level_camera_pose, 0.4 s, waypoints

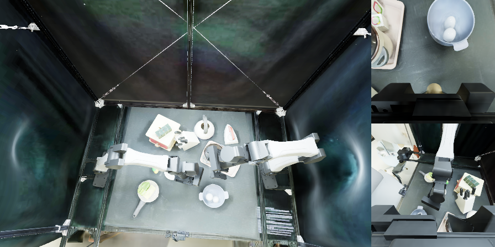R 105 938 191, -74 67 -9, -11 1 99, 74. L -30 1181 193, 31 94 -13, -32 -3 -95, 36. Camera 1231, -1 92 40, 100 1 0
R526735298426567491489501599074 L493795298531594487468497405036

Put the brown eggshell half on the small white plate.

L488790302536592486467499406033
